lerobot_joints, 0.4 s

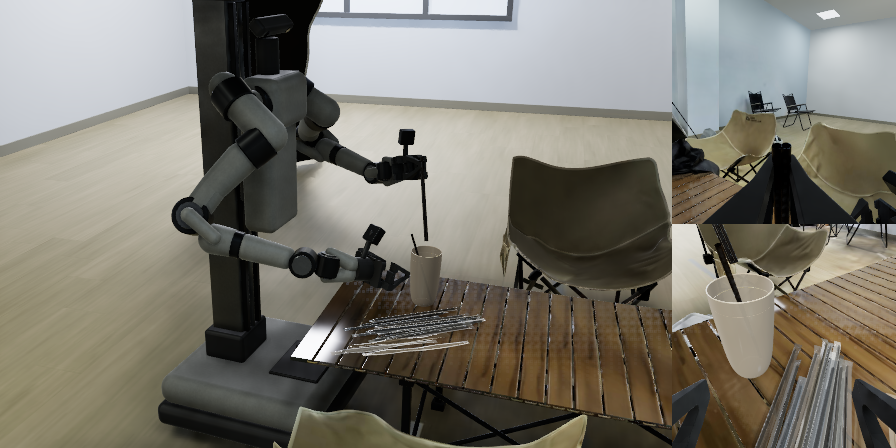R joints 35 43 2 -126 15 -3 -43, 411 -96 159, 53 81 -25, 84 -54 1, 89. L joints 39 60 10 -141 51 -25 -31, 416 124 371, 60 -73 34, -78 -63 4, 9. Torso joints 400. Base. Camera 870 -1672 875, -34 88 -34, 93 36 0
{"right_j1.pos": 35.3, "right_j2.pos": 43.3, "right_j3.pos": 1.7, "right_j4.pos": -126.4, "right_j5.pos": 14.7, "right_j6.pos": -2.8, "right_j7.pos": -42.5, "right_grip.pos": 99, "left_j1.pos": 39.1, "left_j2.pos": 59.9, "left_j3.pos": 10.2, "left_j4.pos": -140.9, "left_j5.pos": 50.5, "left_j6.pos": -25.2, "left_j7.pos": -31.0, "left_grip.pos": 10, "t1.pos": 400.0, "forward.pos": 0.0, "left.pos": 0.0, "turn_left.pos": 0.0}

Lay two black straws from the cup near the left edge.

{"right_j1.pos": 35.3, "right_j2.pos": 43.3, "right_j3.pos": 1.7, "right_j4.pos": -126.4, "right_j5.pos": 14.7, "right_j6.pos": -2.8, "right_j7.pos": -42.5, "right_grip.pos": 99, "left_j1.pos": 37.7, "left_j2.pos": 65.6, "left_j3.pos": 16.6, "left_j4.pos": -142.7, "left_j5.pos": 62.3, "left_j6.pos": -13.3, "left_j7.pos": -25.9, "left_grip.pos": 8, "t1.pos": 400.0, "forward.pos": -0.2, "left.pos": -0.1, "turn_left.pos": 0.0}
